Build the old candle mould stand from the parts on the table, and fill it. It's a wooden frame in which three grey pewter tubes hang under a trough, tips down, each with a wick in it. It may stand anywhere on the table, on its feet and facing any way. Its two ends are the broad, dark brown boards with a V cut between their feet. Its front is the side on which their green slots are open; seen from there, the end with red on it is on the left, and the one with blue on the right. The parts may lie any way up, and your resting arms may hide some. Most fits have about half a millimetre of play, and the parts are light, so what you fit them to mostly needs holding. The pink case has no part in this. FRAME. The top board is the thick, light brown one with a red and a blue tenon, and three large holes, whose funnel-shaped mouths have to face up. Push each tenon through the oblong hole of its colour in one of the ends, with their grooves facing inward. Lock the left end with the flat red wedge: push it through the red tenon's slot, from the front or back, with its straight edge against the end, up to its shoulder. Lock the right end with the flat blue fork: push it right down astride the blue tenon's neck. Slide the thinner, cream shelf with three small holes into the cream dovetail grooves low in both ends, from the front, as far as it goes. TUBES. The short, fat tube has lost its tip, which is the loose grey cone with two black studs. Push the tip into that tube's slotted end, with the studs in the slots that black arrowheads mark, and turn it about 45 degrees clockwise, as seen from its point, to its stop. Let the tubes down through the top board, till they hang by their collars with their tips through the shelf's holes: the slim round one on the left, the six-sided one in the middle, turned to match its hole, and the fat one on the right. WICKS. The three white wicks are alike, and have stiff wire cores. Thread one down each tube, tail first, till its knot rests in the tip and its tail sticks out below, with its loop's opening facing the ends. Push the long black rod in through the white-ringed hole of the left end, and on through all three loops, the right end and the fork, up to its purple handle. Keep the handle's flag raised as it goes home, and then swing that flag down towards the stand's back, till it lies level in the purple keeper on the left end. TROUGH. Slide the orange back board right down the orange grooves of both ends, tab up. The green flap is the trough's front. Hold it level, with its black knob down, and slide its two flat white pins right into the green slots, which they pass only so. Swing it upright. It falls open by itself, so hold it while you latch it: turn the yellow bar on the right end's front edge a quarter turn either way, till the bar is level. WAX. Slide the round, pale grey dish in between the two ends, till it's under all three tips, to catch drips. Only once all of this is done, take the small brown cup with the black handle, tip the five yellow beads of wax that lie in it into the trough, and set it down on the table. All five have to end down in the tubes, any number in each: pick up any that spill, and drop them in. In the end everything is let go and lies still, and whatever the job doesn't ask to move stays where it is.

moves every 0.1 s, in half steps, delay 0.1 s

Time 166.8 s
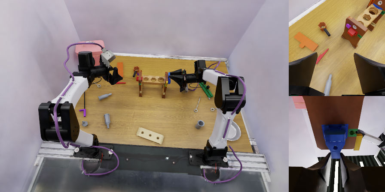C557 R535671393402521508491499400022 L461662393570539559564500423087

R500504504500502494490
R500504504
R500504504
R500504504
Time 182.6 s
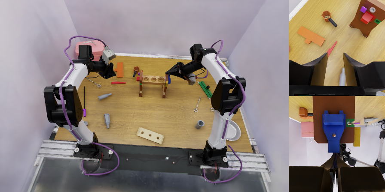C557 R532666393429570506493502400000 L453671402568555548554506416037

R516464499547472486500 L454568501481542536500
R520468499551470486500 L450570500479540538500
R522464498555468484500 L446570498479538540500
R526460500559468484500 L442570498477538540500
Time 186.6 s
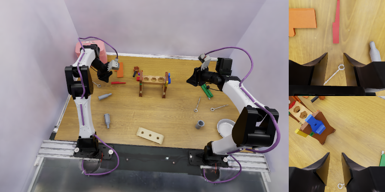C557 R563668388439548563577517562029 L439700411548588505508501400037

R497448512542478493500
R493448513534484498500
R491452511526486500500
R491454509522488502500
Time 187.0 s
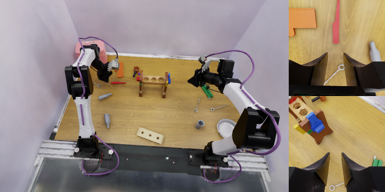C557 R564667388437544564573506568029 L439700411548588505508501400037

R491454511520490503500
R493458509518492503500
R497464508514494503500
R498476506510496501500
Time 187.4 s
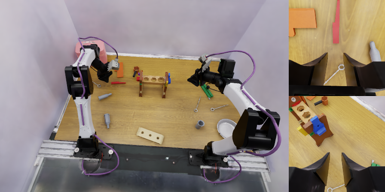C557 R563664388434539564570503571029 L439700411548588505508501400037

R500486506
R500492506
R500494504
hold
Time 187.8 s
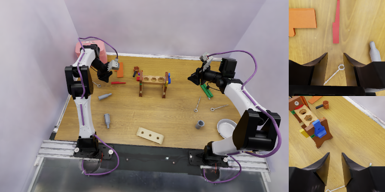C557 R563662389433537564569500572029 L439700411548588505508501400037

hold
R500506500
R500506500
R500506500
R500506500
R500506500
R500506500
R500506500
R502506500
R502506500
R502504500
R502504500
R500504500
R502504500 L504506502
R500504500 L508514501
R502504500 L510520501
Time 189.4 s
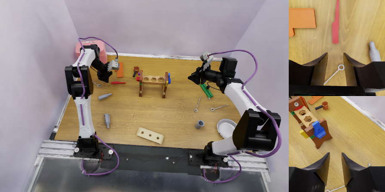C557 R563661389433536565569500572029 L439700411548588504508500400037

L512524505
L517524511
L521526514
L519522515
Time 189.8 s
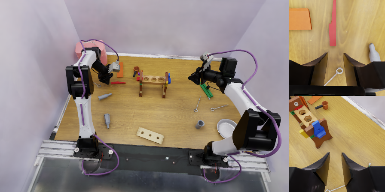C557 R563661389433537564569500572029 L440704410548588502508498400037

L515520513
L513520513
L511522511
L513522511
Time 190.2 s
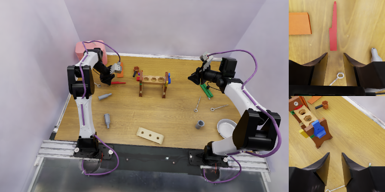C557 R563662389433537564569500572029 L442706410548588503507499400037

L515522509
L513522509
L511520509
L507516510
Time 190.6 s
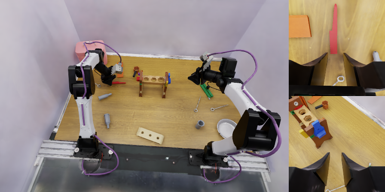C557 R563662389433537564569500572029 L443708411548588504507500400037

L504516506
L504516504
L504516504
L504512504
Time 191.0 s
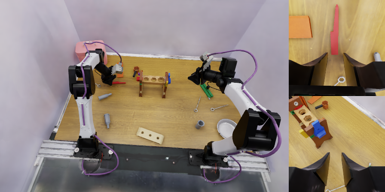C557 R563662389433537564569500572029 L444708411548587504508501400037

L502510504
L500502502500498500464
L500500502502498500464
L500500500500500500477
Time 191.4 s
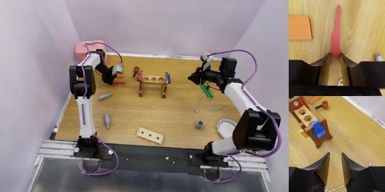C557 R563662389433537564569500572029 L444710412548587505509500400020

L500500500500500500486
L500500500500500500486
L500500500500500500486
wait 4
R494510500498490496529 L496476498
R488522501495482492529 L494452498
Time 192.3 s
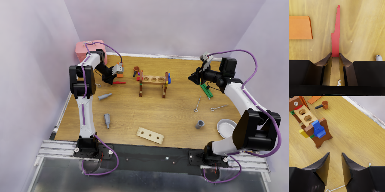C557 R563662389433537564569500572033 L444710412548587505509500400016

R484532501493472490520 L498424504504498502490
R479542493491464493500 L503396512508498501490
R479540488492460495500 L507388512512496501490
R475536482494458496500 L511376507514494501490
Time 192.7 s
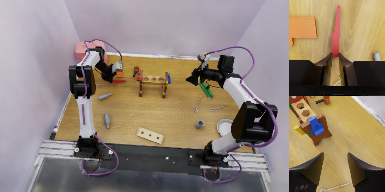C557 R563666392430542557563499578058 L444704413548587506509502400016

R472532478496456500500 L512368503516492503490
R470530476496454502500 L510352505520492503490
R476520476496464504500 L506372506518494503490
R474520476497464508500 L504372502518492501490
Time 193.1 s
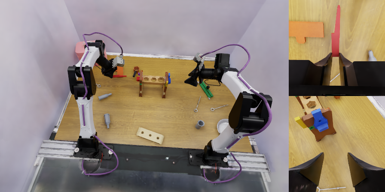C557 R561671393422546543548500588058 L447692415547587511512506401016

R472516472499464512500 L504378494518490501490
R470516476499460516500 L505368492518490501490
R474512478497468514500 L505382492518492501490
R472510476497470518500 L507370489522492500490
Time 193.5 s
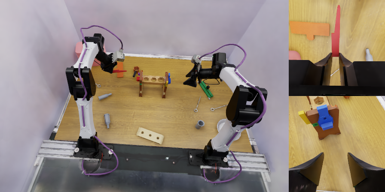C557 R558675393416545531535500594058 L448682415547587516515511402016

R472504476500470522500 L507372481520490501490
R468502480502468526500 L508364477522490500490
R474502480500474524500 L507380483520492501490
R472500478498476526500 L508380473520490499490
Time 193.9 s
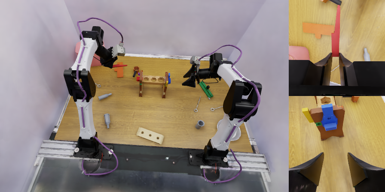C557 R556677394411541521523500597058 L450670415546586523518517403016

R470494480500478530500 L508380467518486499490
R469490486501476534500 L509372461518484499490
R473492484498482530500 L508386469518488499490
R467492484496486530500 L511386459516484497490
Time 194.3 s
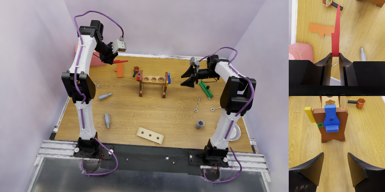C557 R554679395407533513513499599058 L452659412545584529522521405016

R461488483498490530500 L514394447512480497490
R457484491500490532500 L518390439510474497490
R452486496500492528500 L527388428506468496490
R447490494498494522500 L530394420502460496490
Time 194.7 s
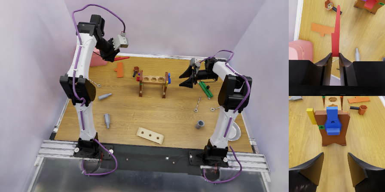C557 R552680395404525509509498600058 L456649407543584534529523407016

R453486491497496518500 L521414426500462496490
R465486487495498514500 L520438424494456496490
R479472488497500514500 L520454424490452497490
R485468485497500512500 L522466422486446499490
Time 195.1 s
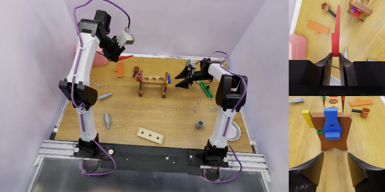C557 R547683396403523507507500600058 L462641397539585537543519412016

R487466481497498512500 L526476420484442499490
R487466481497498512500 L520480422484438499490
R486466479497498512500 L517482425486436499490
R487470481499498512500 L513478425490434499490
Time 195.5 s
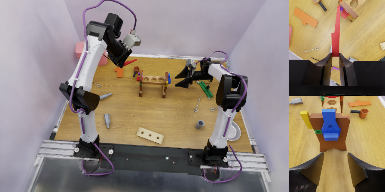C557 R546682396403521508508500600058 L470642386530589534561510422016

R489478485499498508500 L511476427494434500490
R493490492 L511478429500432500490
R498502498 L509482433502432500490
R500508500 L508496441506430498490
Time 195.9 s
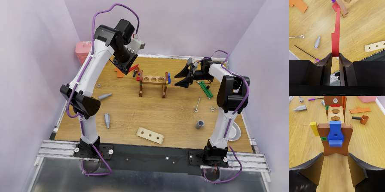C557 R545678394402517507507500600058 L476643375519592533579505439016

R502510500 L510502451512430495490
R502510500 L512524467518434493490
R502510500 L519536487523440490490
R502508502 L513518507525456488490
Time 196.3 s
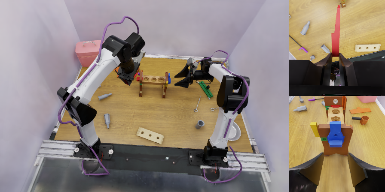C557 R545678394402516507507500600058 L479650364506594532592507462016

R502508502 L512520521527464486490
R502508502 L512528525529470486490
R502508502 L507524520525476488490
R502508502 L509530515525478488490
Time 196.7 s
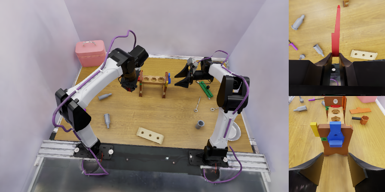C557 R545678394402516507507500600058 L480660361501594535597507476016

R500508502 L511532519529480486490
R500508502 L505534514527480488490
R500508502 L503538514527482486490
R500506502 L507534520527482484490
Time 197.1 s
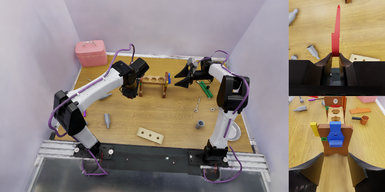C557 R545678394402516507507500600058 L480671359500593536598507482016

R500506502 L505538520527482486490
R500502500 L508518523525484486490
L519496545525488488490
L524478558523490488490
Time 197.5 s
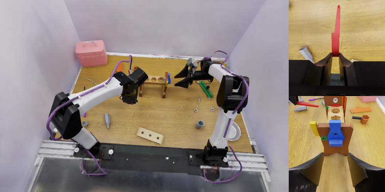C557 R545679394402516507507501600058 L479682356500592539599505488016

L525474564521492490490
L521478563518492495490
L519476561518492495490
L514472557518492495490
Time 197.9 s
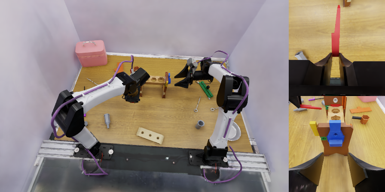C557 R545679394402516507507501600058 L483684360501591541599504489016

L510470555518492495490
L510470555518492495490
L510470553518492495490
L508470552516494495490
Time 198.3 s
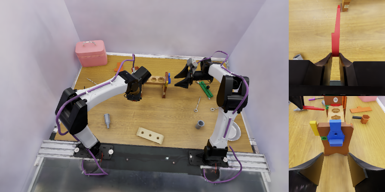C557 R545679394402517507507501600058 L485684363502591542599503490016

L505468546516494497490
L503468542516494497490
L501468538516494497490
L499470536516494497490
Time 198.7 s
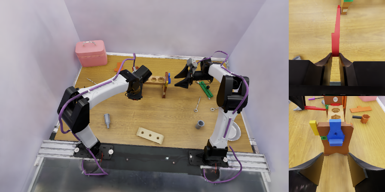C557 R545679394402517507507501600058 L486684364502591542600503491016

L499470536516494497490
L499470536516494497490
L500472532514496497490
L500478522510498497490
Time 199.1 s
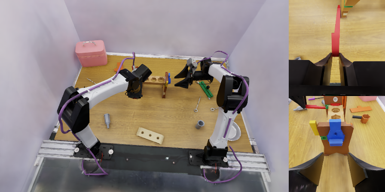C557 R545679394402517507507501600058 L486683367502589545600502492016

L499488510506498500490
L498496502
hold
hold
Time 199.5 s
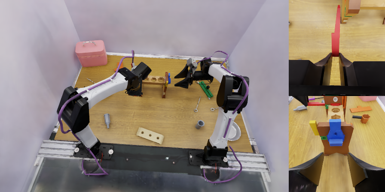C557 R545679394402517507507501600058 L486681369501588548600502494016

hold
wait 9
R494498502
R488498503502498500500
R478500504
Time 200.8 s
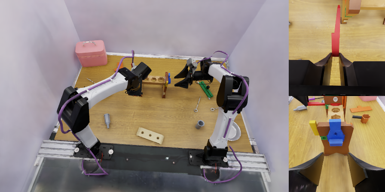C557 R544679394402517507507501600058 L485681369501587548600502494016

R474498506
R478498506
R481494509
R485492513
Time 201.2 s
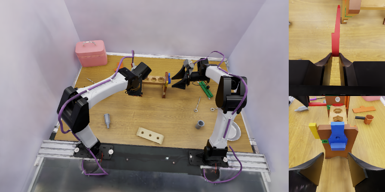C557 R540681393402517505505503600058 L485681369501587548600502494016

R485492513
R485492513
R485494511
R491494511
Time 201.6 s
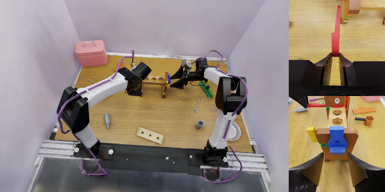C557 R538681394402517505506502600058 L485681369501587549600502494016

R493492511
R497490510
R501492508
R500492506
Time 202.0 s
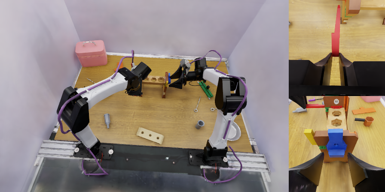C557 R536681394402517505506502600058 L485681369501587549600502494016

R502492504
R500492504
R500496502
R502500502500500498460
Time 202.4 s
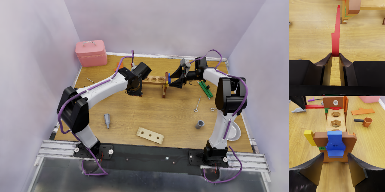C557 R536680395402517506506500600058 L485681369501587549600502494016

R500502500500500498460
R500502500498500500460
R500502500500500500467
R500502500500500500467
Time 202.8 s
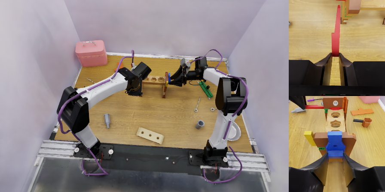C557 R536680395402517506506500600034 L485681369501587549600502494016

R500502500500500500467
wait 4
L504500504
L509500507500502496490
L513498511
L517500515
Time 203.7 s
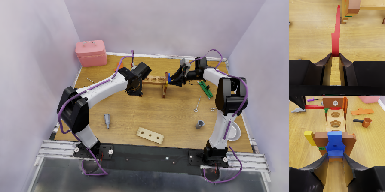C557 R536680395402517506506500600034 L485681369502588548600502494016

L515500515
L511504513
L507512510
L505514508
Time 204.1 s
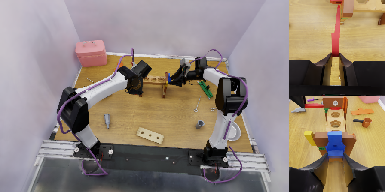C557 R536680395402517506506500600034 L487679370504587549600499493016

L505514508
L505514508
L505512508
L504508506
L502502506
L502498506
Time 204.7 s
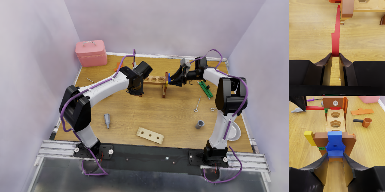C557 R536680395402517506506500600034 L487681370503588548600501493016

L502496506
L502496504
L502498504
hold
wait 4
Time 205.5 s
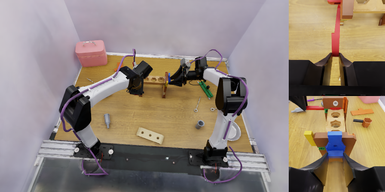C557 R536680395402517506506500600034 L488680371503588548600500493016

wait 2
L498500500
L498502502
L498502502
hold
L498502498
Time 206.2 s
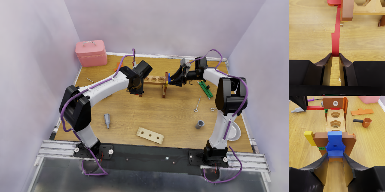C557 R536680395402517506506500600034 L488680371504587549600500493016

L496502496
L496502496
L496502496
L498502496
L498502496
L498502496
L498502496
L498502496
L498502496
L498502496
L498502496
L498502496
L498502496
L498502496
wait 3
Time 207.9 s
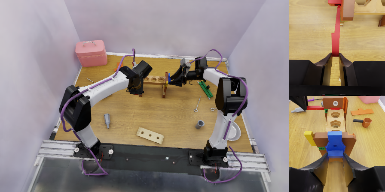C557 R536680395402517506506500600034 L488680371504587549600500493016

L500502502500498498490
L500502504
L501502508
L501500510
L501500514
L501500516
L503500518
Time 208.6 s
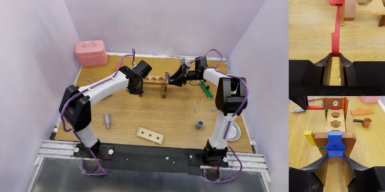C557 R536680395402517506506500600034 L487681371503588548600500493016

L505496520
L505496520
L505496518
L505496518
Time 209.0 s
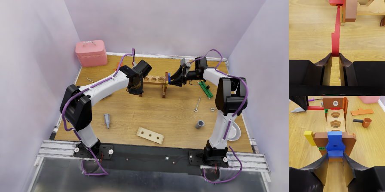C557 R536680395402517506506500600034 L487681371503588547600500493016

L505496518
L505496518
L507496518
L505498518
L505498516
